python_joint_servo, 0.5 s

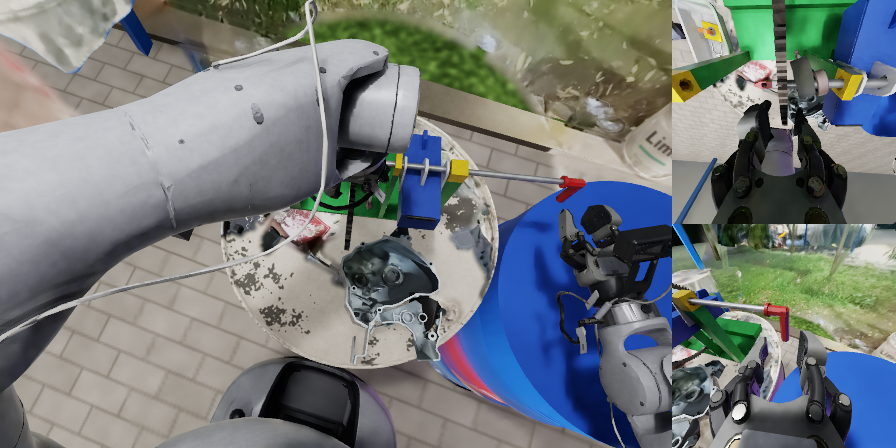R joints -28 -2 15 -110 -8 -1 -12, 520 -318 231, 90 42 -13, 42 -91 -4, 41. L joints -59 -95 57 -79 -96 39 -49, 458 35 257, 11 1 -99, 16 -99 0, 29. Camera 233 -4 805, 27 8 -96, 28 -96 0
right.servo_j([-0.495, -0.039, 0.265, -1.928, -0.143, -0.014, -0.202])
right.gripper.move(0.041)
left.servo_j([-1.036, -1.653, 0.990, -1.378, -1.680, 0.689, -0.857])
left.gripper.move(0.029)

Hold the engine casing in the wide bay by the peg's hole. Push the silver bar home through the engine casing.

left.servo_j([-1.137, -1.644, 0.972, -1.372, -1.620, 0.653, -0.992])
left.gripper.move(0.030)
